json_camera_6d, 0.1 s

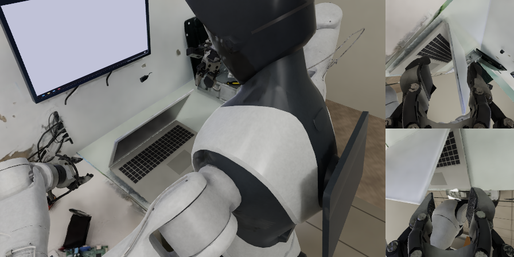R 39 -179 1040, -36 81 46, 78 -1 63, 50. L -353 131 816, 19 3 98, -43 -89 11, 50. Camera 786, 0 -74 -67
{"right": {"position": [0.039, -0.179, 1.040], "rotation": [-0.516, -0.584, 0.627, 0.777, -0.011, 0.629], "gripper": 0.050}, "left": {"position": [-0.353, 0.131, 0.816], "rotation": [-0.881, 0.446, 0.157, -0.433, -0.895, 0.111], "gripper": 0.050}}

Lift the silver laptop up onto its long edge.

{"right": {"position": [0.034, -0.174, 1.051], "rotation": [-0.434, -0.563, 0.703, 0.809, 0.100, 0.580], "gripper": 0.050}, "left": {"position": [-0.335, 0.128, 0.845], "rotation": [-0.813, 0.557, 0.168, -0.547, -0.830, 0.103], "gripper": 0.050}}
